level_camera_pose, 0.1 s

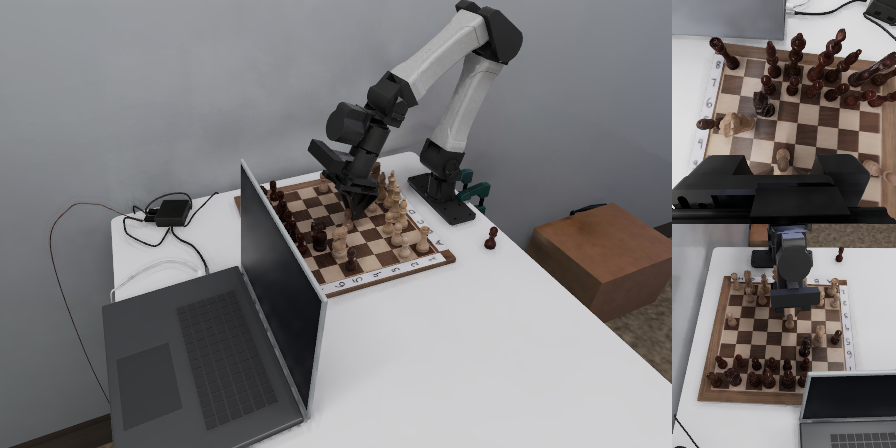R 37 591 789, -39 89 -21, -48 0 88, 28. Camera 644, 0 62 78, 100 0 0
R509648447461589479452500588028

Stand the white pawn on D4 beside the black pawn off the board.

R507648446458588477452500588029
